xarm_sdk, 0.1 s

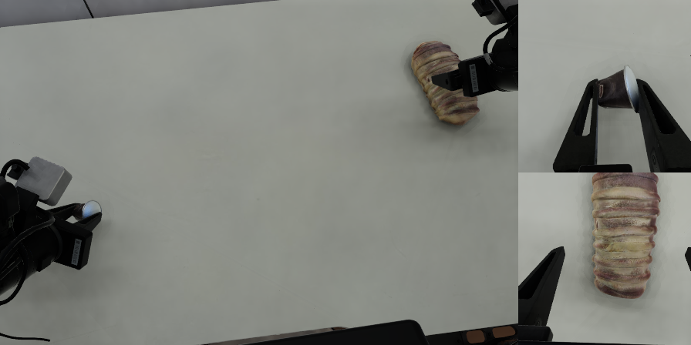R 415 -325 85, 56 10 -83, 18 -98 1, 97. L 268 248 58, 56 -32 -76, -49 -87 1, 32. Camera 67 30 660, 36 -4 -93, -12 -99 0
right.set_servo_cartesian([415.1, -324.6, 85.4, 179.6, -34.4, 10.7])
right.set_gripper_position(850)
left.set_servo_cartesian([268.4, 247.7, 58.3, 179.5, -40.3, -28.8])
left.set_gripper_position(276)

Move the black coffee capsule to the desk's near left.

left.set_servo_cartesian([241.0, 306.9, 50.3, 179.5, -41.3, -19.5])
left.set_gripper_position(186)
